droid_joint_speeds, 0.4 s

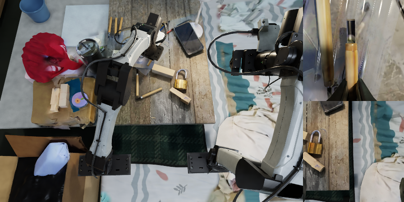R joints -14 77 99 -84 -5 -11, 274 -270 314, 49 -2 -87, -3 -100 1, 98. L joints -22 139 118 -55 2 7, 488 13 26, 21 -13 -97, -49 -87 0, 11. Camera -14 23 824, 33 0 -95, -2 -100 -1

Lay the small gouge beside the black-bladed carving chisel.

[0.00, 0.00, 0.00, 0.00, 0.00, 0.00, 0.00, 0.01, -0.50, -0.76, 0.26, -0.07, -0.23, 0.93]
